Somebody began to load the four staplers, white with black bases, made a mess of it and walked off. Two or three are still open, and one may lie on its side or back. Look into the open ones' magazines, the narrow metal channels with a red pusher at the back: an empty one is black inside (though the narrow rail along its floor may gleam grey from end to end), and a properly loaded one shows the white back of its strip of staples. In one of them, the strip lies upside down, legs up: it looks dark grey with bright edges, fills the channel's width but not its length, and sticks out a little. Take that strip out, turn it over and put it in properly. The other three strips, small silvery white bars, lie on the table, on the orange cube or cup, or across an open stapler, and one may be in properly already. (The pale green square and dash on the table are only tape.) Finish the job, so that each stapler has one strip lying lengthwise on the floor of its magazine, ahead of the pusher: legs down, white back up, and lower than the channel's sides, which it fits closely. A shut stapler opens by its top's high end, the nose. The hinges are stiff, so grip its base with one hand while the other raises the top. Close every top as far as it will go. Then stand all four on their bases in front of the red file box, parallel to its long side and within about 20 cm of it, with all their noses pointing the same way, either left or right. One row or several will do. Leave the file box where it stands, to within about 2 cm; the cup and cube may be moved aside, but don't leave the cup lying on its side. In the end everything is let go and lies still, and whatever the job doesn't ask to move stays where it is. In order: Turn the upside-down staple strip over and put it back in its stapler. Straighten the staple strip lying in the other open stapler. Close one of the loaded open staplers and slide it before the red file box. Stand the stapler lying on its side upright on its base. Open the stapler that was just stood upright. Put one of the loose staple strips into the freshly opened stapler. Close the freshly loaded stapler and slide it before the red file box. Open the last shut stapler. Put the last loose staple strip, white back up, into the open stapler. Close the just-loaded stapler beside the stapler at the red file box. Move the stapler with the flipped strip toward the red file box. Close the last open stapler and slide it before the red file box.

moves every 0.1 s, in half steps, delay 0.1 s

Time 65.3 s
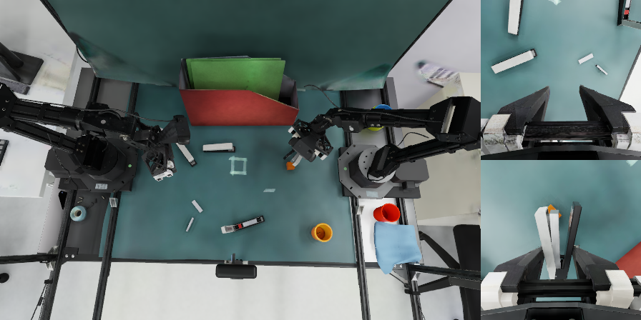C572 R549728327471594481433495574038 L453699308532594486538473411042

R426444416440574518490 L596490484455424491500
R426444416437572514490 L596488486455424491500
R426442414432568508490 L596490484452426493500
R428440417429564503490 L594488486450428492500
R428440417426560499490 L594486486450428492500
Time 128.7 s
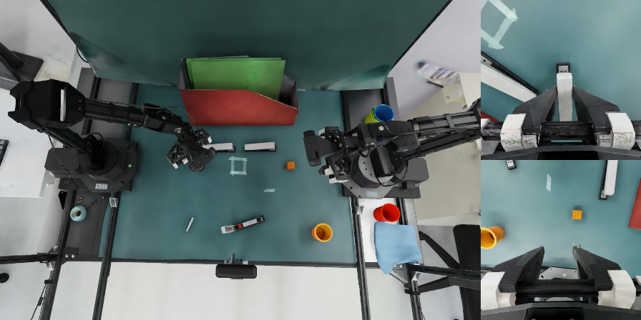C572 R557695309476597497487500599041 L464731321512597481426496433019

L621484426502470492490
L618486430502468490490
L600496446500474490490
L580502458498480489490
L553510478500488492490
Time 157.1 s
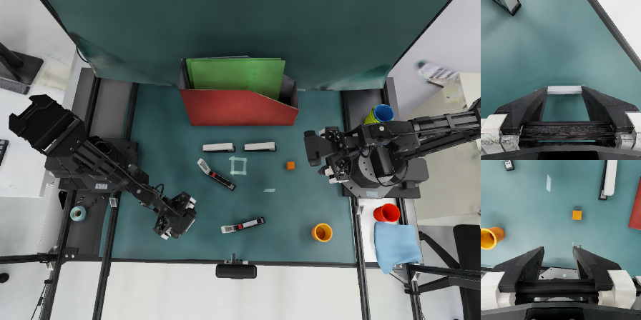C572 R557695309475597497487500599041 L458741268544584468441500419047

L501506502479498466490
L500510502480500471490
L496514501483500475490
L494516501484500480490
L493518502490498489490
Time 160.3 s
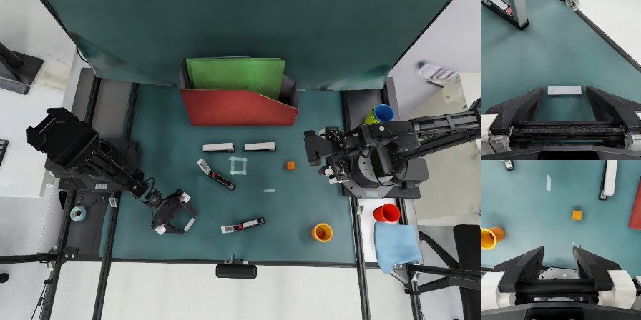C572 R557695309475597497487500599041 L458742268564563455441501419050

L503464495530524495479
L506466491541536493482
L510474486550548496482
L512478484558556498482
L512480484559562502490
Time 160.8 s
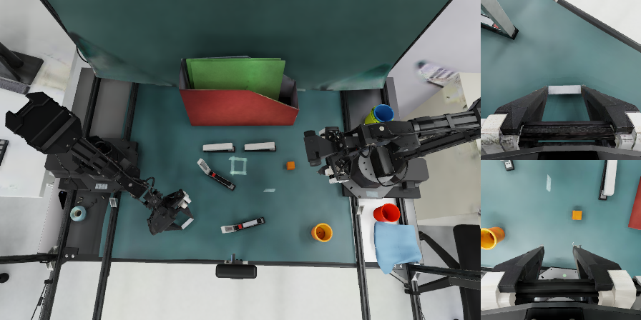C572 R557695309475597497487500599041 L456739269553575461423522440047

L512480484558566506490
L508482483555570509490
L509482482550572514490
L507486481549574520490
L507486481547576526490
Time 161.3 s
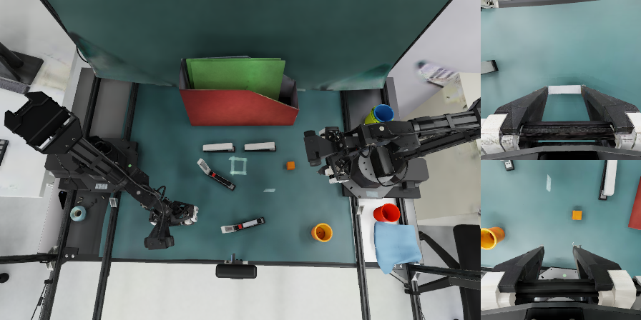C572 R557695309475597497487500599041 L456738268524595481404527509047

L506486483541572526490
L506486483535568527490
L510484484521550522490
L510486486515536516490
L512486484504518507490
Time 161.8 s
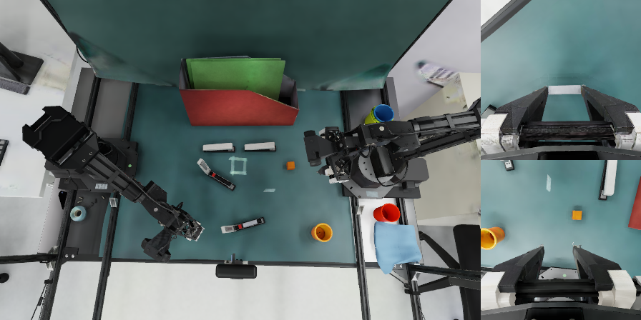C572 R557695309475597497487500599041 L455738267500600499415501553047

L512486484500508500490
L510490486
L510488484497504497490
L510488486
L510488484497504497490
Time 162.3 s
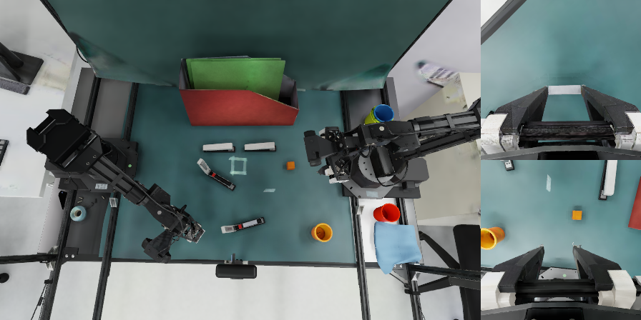C572 R557695309475597497487500599041 L456737267497600502418497557047

L507492487
L504494493
L503496497
hold
hold
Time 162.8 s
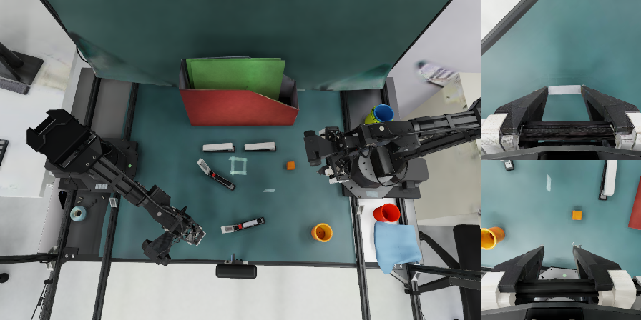C572 R557695309475597497487500599041 L457736265498600500418498558047

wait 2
L500502500495500505490
L501504504489500512490
L504508507476498523490
L507510514465496533490
L508512516454492536490
L507514512448490535490
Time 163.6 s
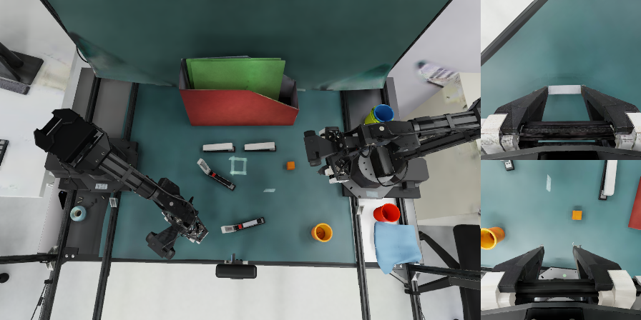C572 R557695309475597497487500599041 L456738265481596481421496562047

L506514508457490526490
L505514505467490519490
L501514502483492510490
L498514501492494506490
L495512503
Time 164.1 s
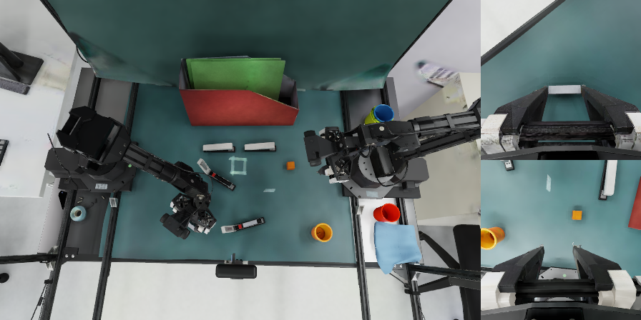C572 R557695309475597497487500599041 L458740265471587460419500559047

L497512505
L494508507
L494506509
L494504507
L494504507
L494504507
L494504507
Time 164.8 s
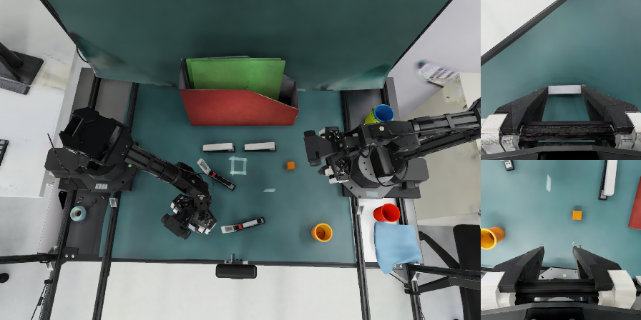C572 R557695309475597497487500599041 L458741265471586459419500558047

L494504507
L495504505
hold
hold
L498502501502500500516
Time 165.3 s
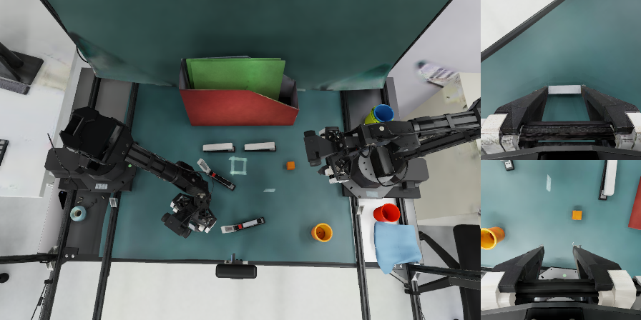C572 R557695309475597497487500599041 L457741266471586458418500557047

L498502501502500500516
L498500500500502500512
hold
hold
hold
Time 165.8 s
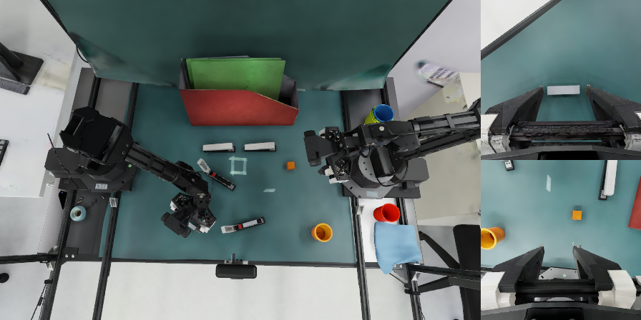C572 R557695309475597497487500599041 L457742266470586459419499558062

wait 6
L502492499
L504484501
L504474499506490501500
L508464500512480501500
L511464497521460499500
L512470493527446498500
L511482490529434499500
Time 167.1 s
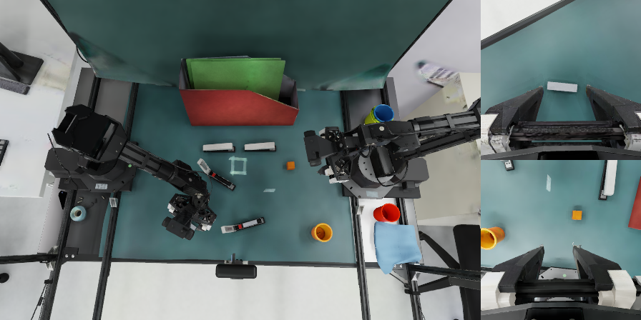C572 R557695309475597497487500599041 L458737267476590463408491537062

L506492493531426501500
L505494495529424501467
L503496495526426502467
L501494496526430502479
L502494499528430505495
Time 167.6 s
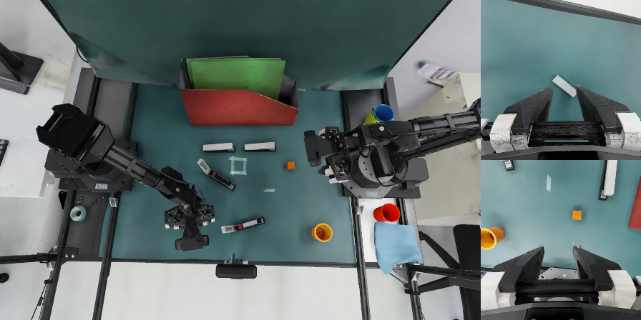C572 R557695309475597497487500599041 L459737266490597476405484474029

L500492498528432503500
L507488498529434501500
L510488494526438496500
L510488494524442494500
L510494494518458492500
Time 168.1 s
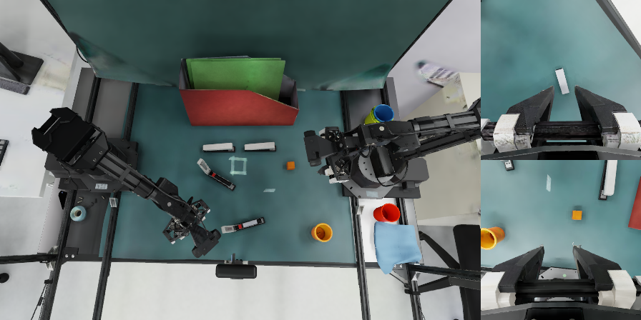C572 R557695309475597497487500599041 L458737268495600494434492425028

L510494494514472493500
L509494496508486494500
L510496494503496495500
L510494494
L508494494
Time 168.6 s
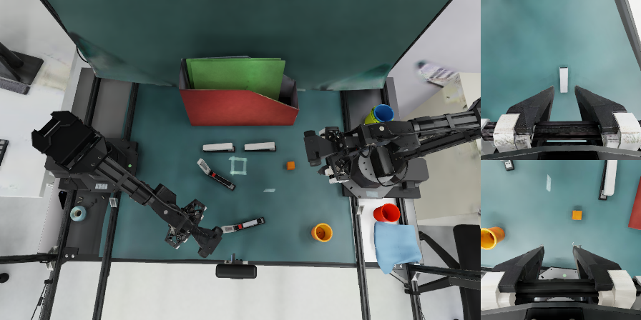C572 R557695309475597497487500599041 L458736268497600500443498418028

L508494494
L508494492
L507496496
L505496495
hold
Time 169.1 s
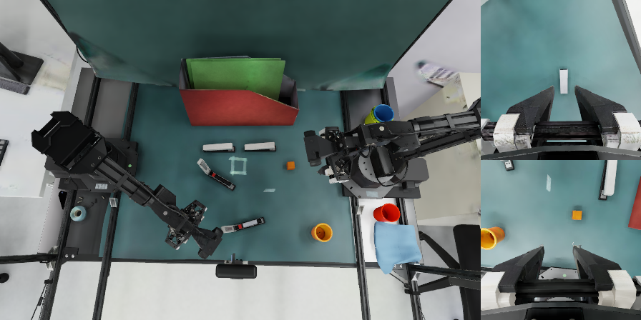C572 R557695309475597497487500599041 L459736267498600500443499418028

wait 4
L502508500
L500516500
L500530502
L497540503
L495542505
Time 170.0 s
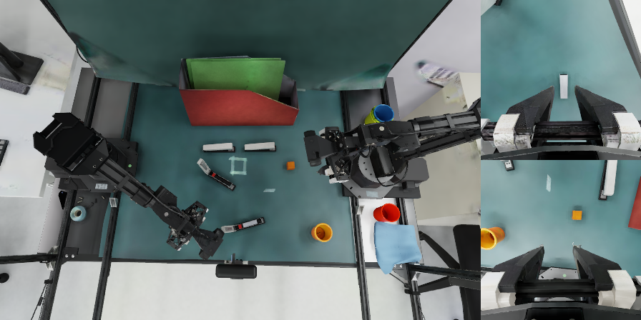C572 R557695309475597497487500599041 L461739266501600499443499418028

L490538508
L489530510
L487526509
L489518510
L489514510
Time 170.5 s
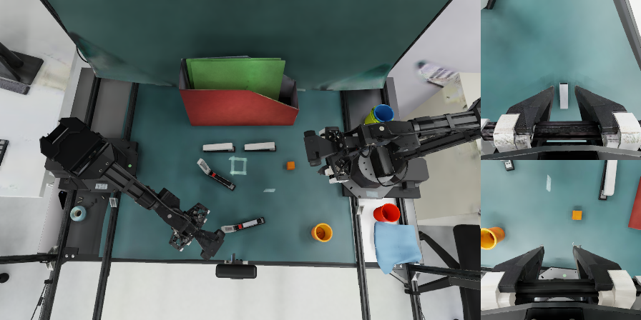C572 R557695309475597497487500599041 L461743266501600499443499418028

L487512509
L487512511
L487512509
L487512509
L492508508
L495506505
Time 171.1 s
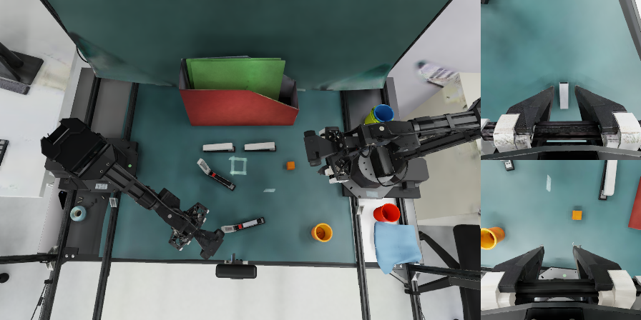C572 R557695309475597497487500599041 L460744266500600500443499418028

L497502503
hold
hold
L500502502500500500472
L500502502500498500472
L498502501500498500485
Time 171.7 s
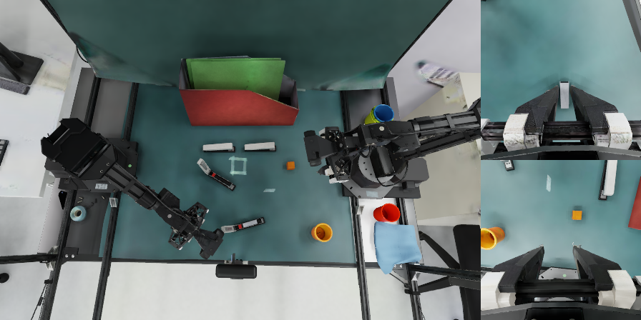C572 R557695309475597497487500599041 L460744267500600500443500418011

L498502501500500500490
L500502502500500502490
L498502501500498502490
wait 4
L500490502
L500480502
L512462517
L530444530497498497490
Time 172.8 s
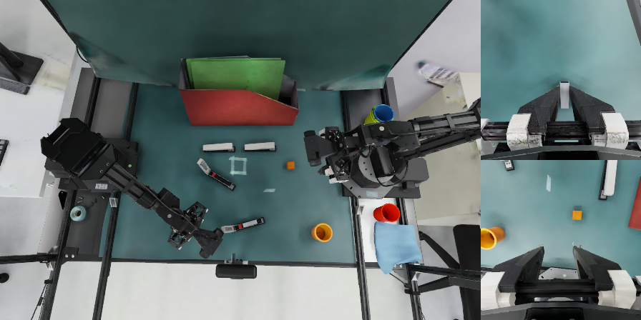C572 R557695309475597497487500599041 L458743268497600502443500418011

L560438558491496494490
L584438584490492489490
L600444605489490487490
L604446614489492485490
L602450613490496483490
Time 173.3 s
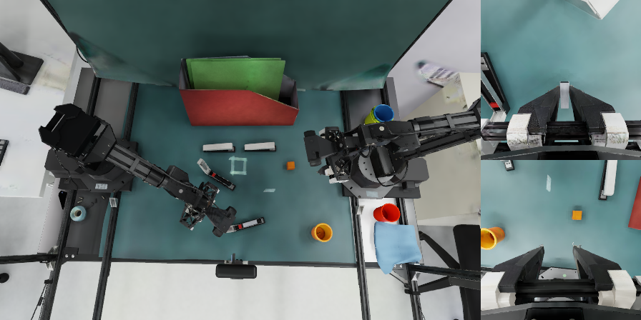C572 R557695309475597497487500599041 L472735286500600497445497416011

L601454611492498482490
L579472589494498484490
L561490572495498486490
L537504544496500491490
L521508522498500493490
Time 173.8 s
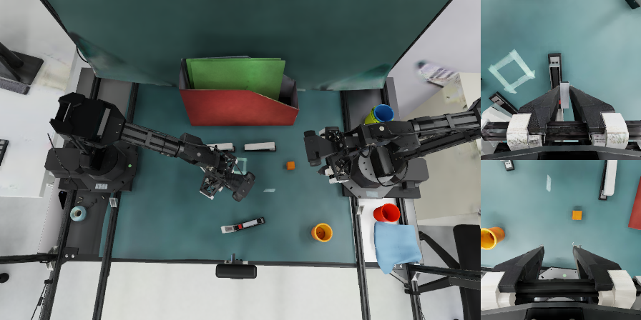C572 R557695309475597497487500599041 L486732305508599493446498416011

L515504508
L509500504
L508496502
L506496501
L505496503
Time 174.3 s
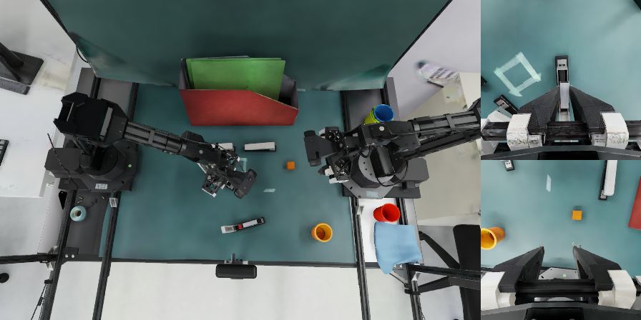C572 R557695309475597497487500599041 L487733305510599492445499416011

L505496503
L506496501
L505496503
L505496503
L504496501
L504496501
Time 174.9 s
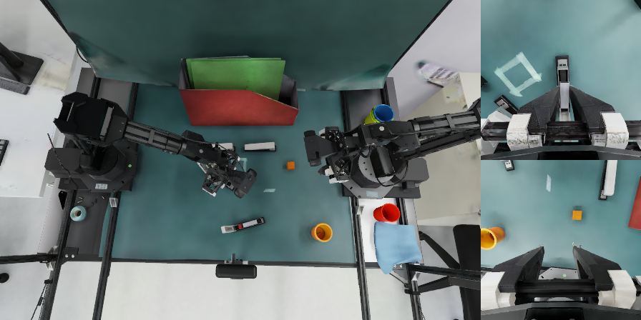C572 R557695309475597497487500599041 L487733305510599492445499416011

L504496501
L502496500
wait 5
L502504499
L502510499
L502516499500498500490
L500522498
L499520498
L497518497
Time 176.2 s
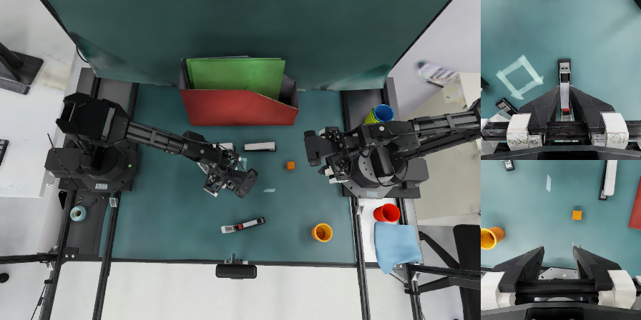C572 R557695309475597497487500599041 L489734305511599492446499416011

L497514497
L494512499
L496508499
L494508499
L495508497
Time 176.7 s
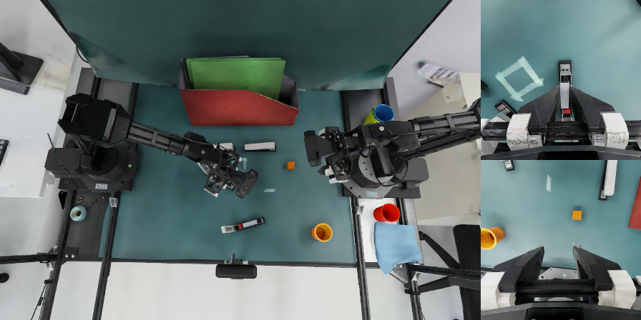C572 R557695309475597497487500599041 L489735305511599492446499416011

L494506499
L494506501
L496504501
L496504501
L496502499
hold
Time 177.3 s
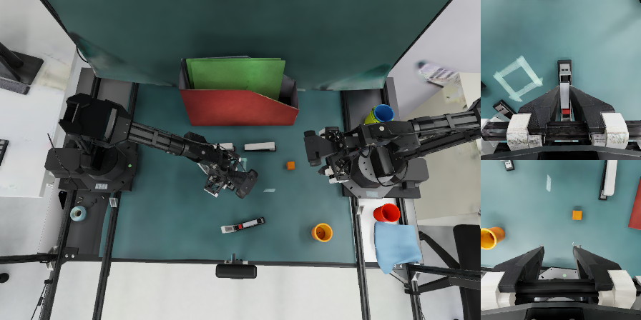C572 R557695309475597497487500599041 L488736305511599492446499416011

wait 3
L500498500
L498496500
L498494500
L500492500
L500492498
L501494496
L501496496
L501500496
L505498497
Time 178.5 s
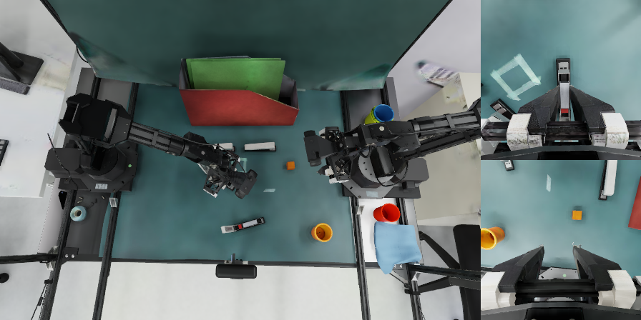C572 R557695309475597497487500599041 L487736305510599492446499416011

L503498497
L503496497
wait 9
L502496500
L500494500
L501490502
L501488502
L501490502
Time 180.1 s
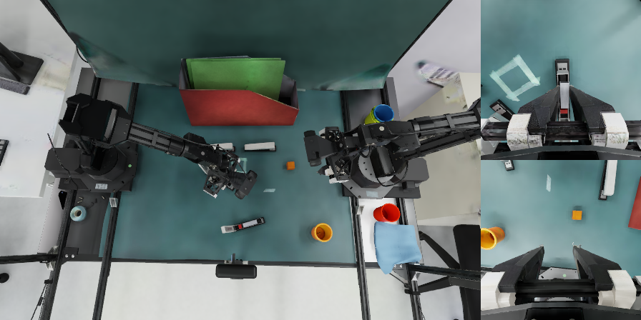C572 R557695309475597497487500599041 L487736305510599492446499416011

L503490505500498498490
L505496503
L506500501
L504500501
hold
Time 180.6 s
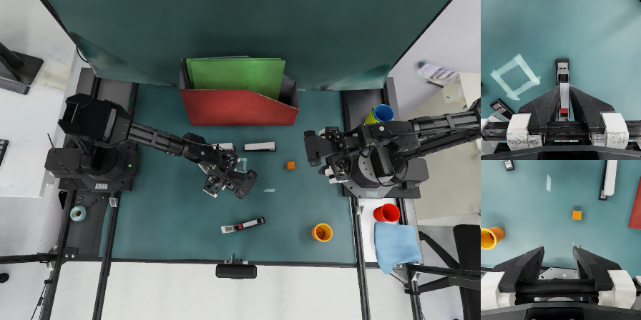C572 R557695309475597497487500599041 L488736305510599492447499415011

L503498503
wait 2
L503498503
hold
L502498500498498500514
L501500502498498500509
L502500500500500500506
hold
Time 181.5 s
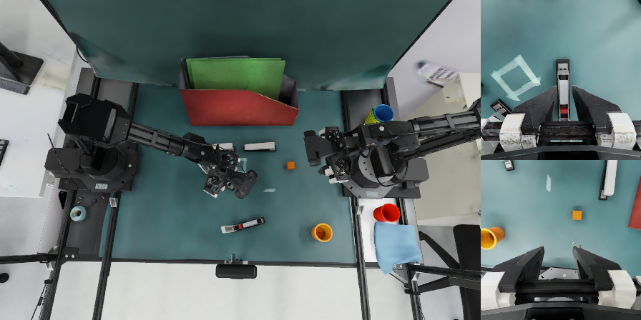C572 R557695309475597497487500599041 L488736305511599492447499415020

hold
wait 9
L500494500
L500488498
L500468500497500497500
L500450500495500495500
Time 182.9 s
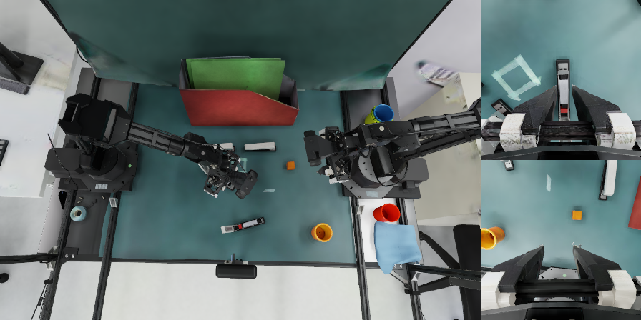C572 R557695309475597497487500599041 L488735305510599492447498415020

L490420508487502487522
L480400514480504479522
L457392526475504467513
L439396532473504460500
L429424538475500459500
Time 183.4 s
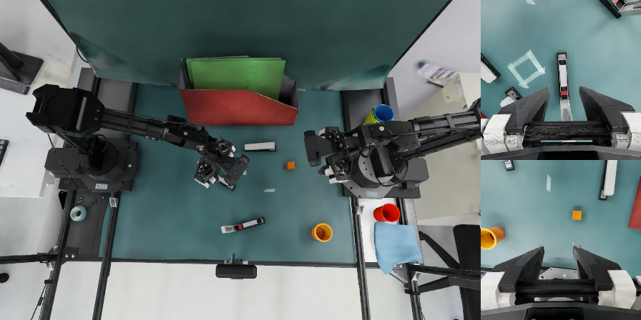C572 R557695309475597497487500599041 L483715309527594477442497418041

L425452539477496459500
L423494539479492468500
L427518536483488475500
L442530525487486485500
L457528516490488491500
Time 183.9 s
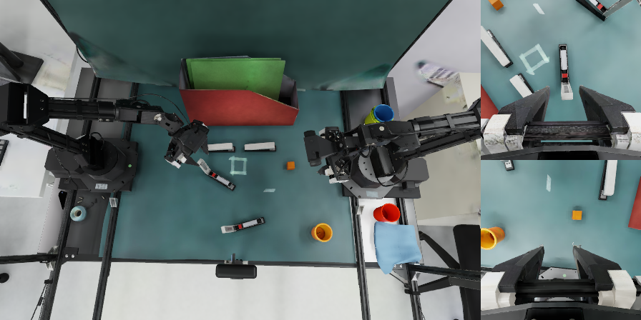C572 R557695309475597497487500599041 L469710318550580468445501416041

L474520504495494497500
L485516501
L491514496
L493514496
L493512496
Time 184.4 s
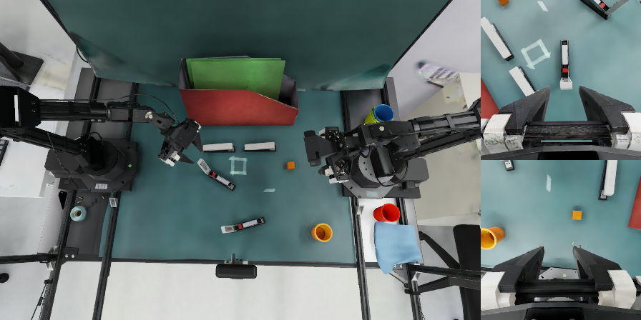C572 R557695309475597497487500599041 L467711319554578468447501415041

L493512496
L495510497
L497508497
L499506498
L498504500
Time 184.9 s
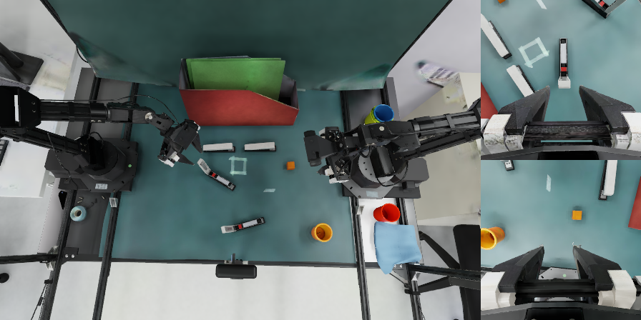C572 R557695309475597497487500599041 L466712319553578468448500415041

hold
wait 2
L500510500
L500518502
L502530500
L506540499
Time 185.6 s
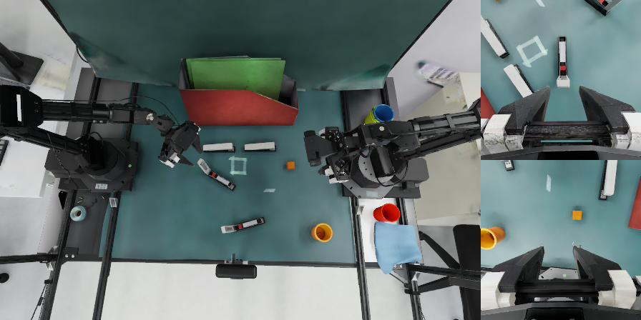C572 R557695309475597497487500599041 L466715318552579467447500415041

L511540497
L514534491
L513524489
L509516488
L506508491
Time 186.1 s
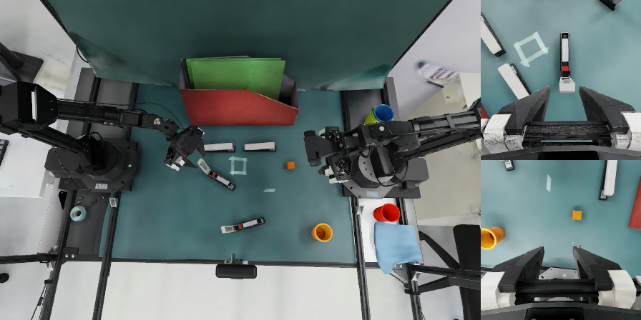C572 R557695309475597497487500599041 L468722318553579468448500415041

L502502492
L501498494
L499500494
L501498496
L501498494
L501498496
hold
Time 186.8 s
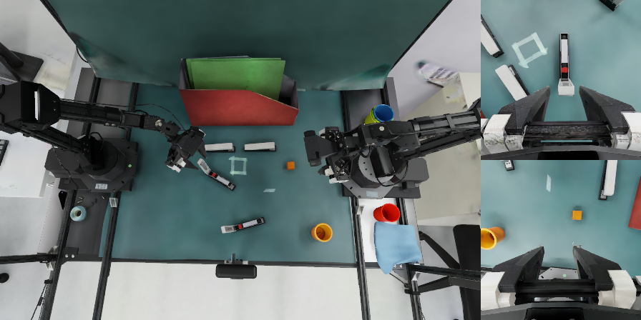C572 R557695309475597497487500599041 L469722317553579468448500415041

hold
hold
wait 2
L500498500498500500460
L500498500498500500460
L500500500500500500473
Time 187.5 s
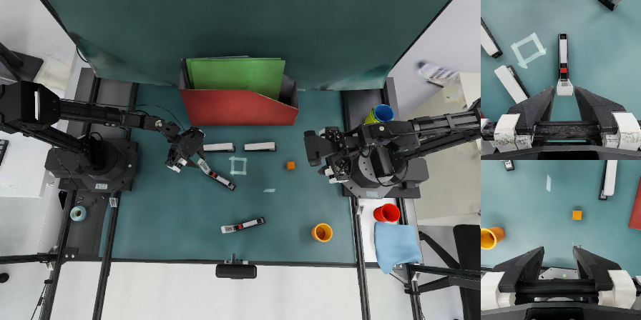C572 R557695309475597497487500599041 L469722317552579467447500415024

L501500502500500500481
L501500502500500500481
L501500502500500500481
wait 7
L500504502
L509506496507500512490
L517506490516500527490
L522508485523502534490
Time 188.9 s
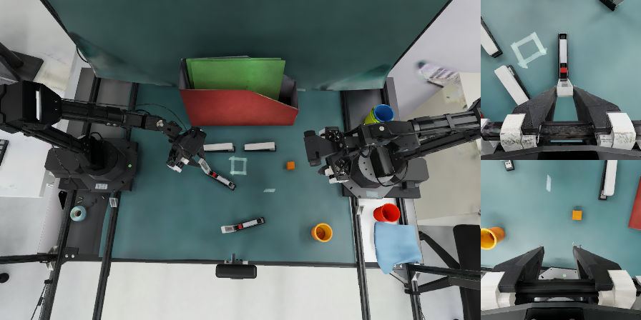C572 R557695309475597497487500599041 L470722317548583470449498414020

L521512480526506537490
L519514482526508537490
L519516482525508539490
L518518484525506541490
L518520484525506541490
